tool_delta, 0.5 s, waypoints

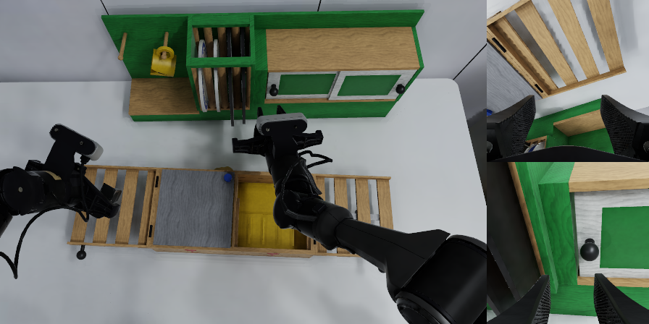R 49 648 338, -16 30 94, 99 9 14, 31. L -259 638 191, 18 93 33, -88 0 47, 70. Camera 799, 0 94 35, 100 0 0

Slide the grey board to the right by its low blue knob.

R476458462532436532499 L500500500500500500499
